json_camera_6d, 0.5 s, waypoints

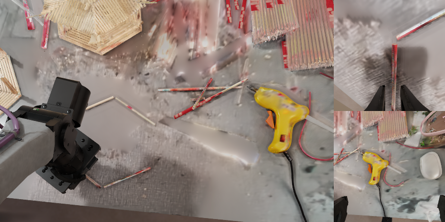R 290 -48 608, 2 -10 99, 100 4 -1, 90. L -166 114 864, 4 36 93, 60 -76 27, 16. Camera 867, -3 -35 -94
{"right": {"position": [0.290, -0.048, 0.608], "rotation": [0.040, -0.994, -0.105, 0.999, 0.042, -0.015], "gripper": 0.090}, "left": {"position": [-0.166, 0.114, 0.864], "rotation": [-0.801, -0.546, 0.247, 0.598, -0.756, 0.268], "gripper": 0.016}}

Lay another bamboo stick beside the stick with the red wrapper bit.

{"right": {"position": [0.290, -0.048, 0.608], "rotation": [0.039, -0.994, -0.106, 0.999, 0.041, -0.014], "gripper": 0.090}, "left": {"position": [-0.073, 0.040, 0.854], "rotation": [-0.402, -0.847, 0.348, 0.915, -0.382, 0.128], "gripper": 0.011}}
